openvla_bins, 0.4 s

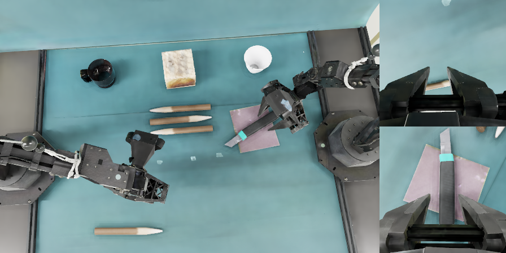R 221 -16 970, -48 51 71, -52 -82 23, 45. L -127 164 869, 1 28 96, 97 24 -8, 28. Camera 965, -1 -28 -96

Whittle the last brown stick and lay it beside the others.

129 127 126 128 128 128 183 106 152 124 129 147 186 116
